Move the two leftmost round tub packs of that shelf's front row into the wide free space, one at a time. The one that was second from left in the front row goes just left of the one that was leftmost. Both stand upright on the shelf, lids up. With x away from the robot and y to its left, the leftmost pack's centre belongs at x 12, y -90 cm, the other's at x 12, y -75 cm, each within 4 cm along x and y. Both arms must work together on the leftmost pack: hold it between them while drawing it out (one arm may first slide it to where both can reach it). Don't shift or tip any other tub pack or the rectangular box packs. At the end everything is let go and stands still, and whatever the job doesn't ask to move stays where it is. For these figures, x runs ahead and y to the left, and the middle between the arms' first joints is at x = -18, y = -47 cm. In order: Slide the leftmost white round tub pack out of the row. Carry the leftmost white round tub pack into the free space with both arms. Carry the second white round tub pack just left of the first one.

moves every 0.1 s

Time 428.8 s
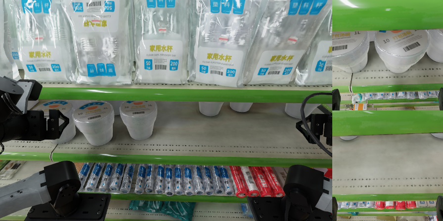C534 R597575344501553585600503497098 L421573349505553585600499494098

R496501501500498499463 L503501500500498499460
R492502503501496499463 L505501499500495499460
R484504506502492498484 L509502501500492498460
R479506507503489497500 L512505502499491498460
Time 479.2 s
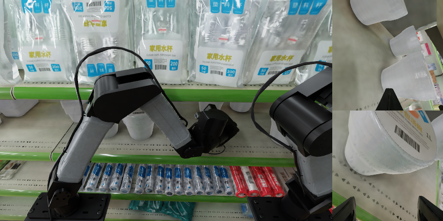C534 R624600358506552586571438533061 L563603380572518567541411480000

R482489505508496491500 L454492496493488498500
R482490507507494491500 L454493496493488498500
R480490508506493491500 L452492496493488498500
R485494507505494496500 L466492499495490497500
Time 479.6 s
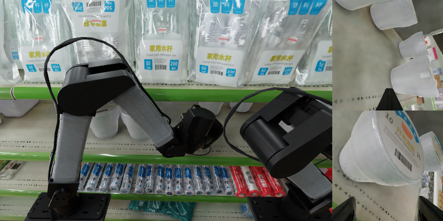C534 R619595359511545589558424531061 L548602376568525569544411489000

R483497508503492497500 L465493500495490497500
R480500510501490497500 L461496499494490499500
R476498511501488494500 L452497497493489499500
R482501508500491496500 L464492501496490497500
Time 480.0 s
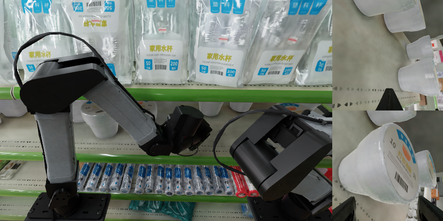C534 R613592362507541591545417534061 L536601373564532570547412497000

R482505508498492497500 L463493502496490497500
R479508510495491497500 L459498502495490499500
R476509511494490497500 L452498500494489499500
R484510507494494499500 L463495503496490498500
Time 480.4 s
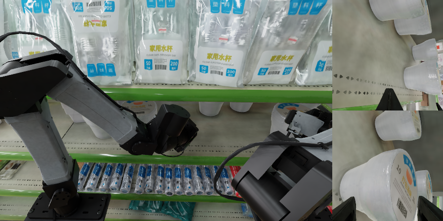C534 R606592365499541591533414539061 L526600370562537569549413503000

R483513506492495500500 L462495506496489498500
R479515508490495500500 L457498506495489499500
R474517509489494499500 L450499505495488499500
R487516505490499501500 L466496507497490497500
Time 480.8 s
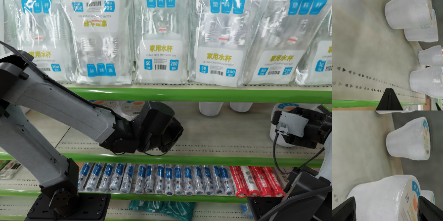C534 R595593368489547588522415548061 L512599369558542570550414511000

R488517503490502501500 L467498506497490497500
R482516504490502500500 L460502505495491500500
R481514503491501500500 L460502505496491500500
R482514502490504500500 L462497506496491498500
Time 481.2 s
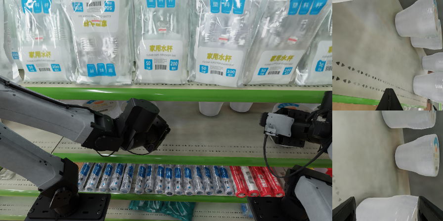C534 R587596369484552584517418555061 L501599368554546570550415517000

R480514501491505500500 L459501505496491499500
R487512501493506500500 L468502505497492499500
R490510501494509500500 L468500505497492498500
R483509502495508500500 L462503505496491500500
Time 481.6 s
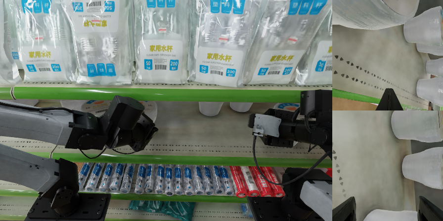C534 R577597369481556580513420559061 L490599368551550570550417524000

R487508502496507500500 L469502505497492500500
R489509502496510500500 L469500506497492499500
R483511503496509499500 L463502505496492501500
R482511502496507499500 L466504506497492501500
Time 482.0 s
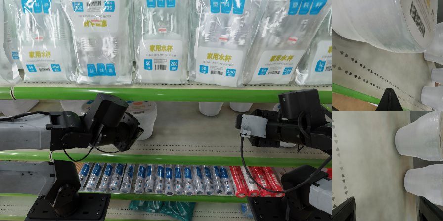C534 R567598368477557579512421560061 L478599368547554570548418531000

R483510503497510499500 L467499506499493500500
R478507502499509500500 L462503506497493502500
R472506501500508500500 L458504506497493503500
R471504502502509501500 L461501505498494503500
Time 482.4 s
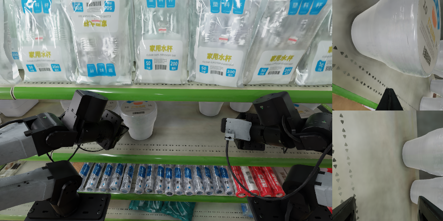C534 R556600367476559577511423562061 L465599369541556572545419538000

R469500502504510502500 L462501504498496503500
R471497502504509502500 L466498505499497502500
R468493503505509503500 L467495505501498502500
R463488503507508505500 L468493504502500502500
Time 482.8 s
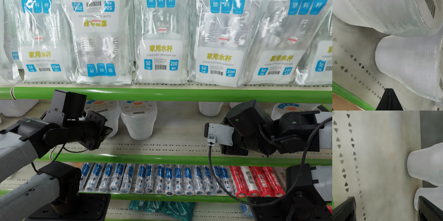C534 R544603365478558578511422561061 L451601370532561573542422546000

R471488503506507504500 L477491503503501502500
R471490502506507504500 L479488503504503503500
R464489502507506505500 L474486504505502503500
R469490502506505504500 L477486505505502503500
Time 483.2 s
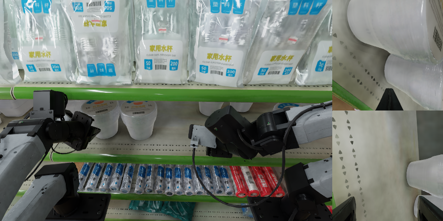C534 R534603365479556580513420559061 L441601370529561574540422548000

R469492501506505503500 L479489505505504503500
R463492500507505504500 L475491505505504503500
R462492500507504504500 L473491505505502504500
R461493500507504504500 L475491507507504504500
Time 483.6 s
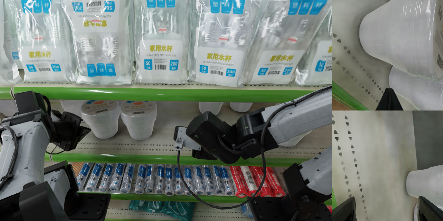C534 R524603364479553582515419556061 L433602371528560575539422548000

R459494500507504504500 L474491510509504504500
R453495499507504504500 L471494511509503503500
R465496499506504503500 L477492510509503504500
R464496500507504503500 L479494512509503503500
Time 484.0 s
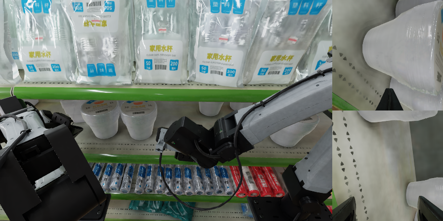C534 R511603364479549585518417552061 L425602373529554579539418542000

R460496500508504504500 L477495514510502503500
R453498499508503504500 L475500515508501501500
R464499499507503502500 L481502511505500500500
R464500501507503502500 L484504512505500499500
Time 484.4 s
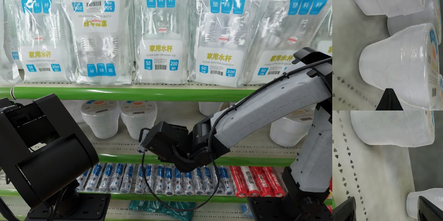C534 R499603364478544587521415548061 L419601378530547583542415532000

R460500502507504503500 L483505514506500498500
R453502502507503503500 L482509516505500496500
R464502501506503502500 L487511510502499494500
R465503503507503502500 L490510512502499494500
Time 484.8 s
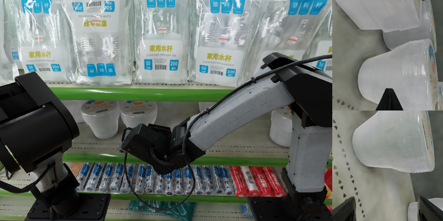C534 R487604365478540589524414545061 L415602383532541585542413526000

R461503505507503501500 L489508516504498495500
R456505506507503501500 L489509519504499493500
R457507510507503500500 L495511520502499490500
R458508514508503500500 L498510522501500490500
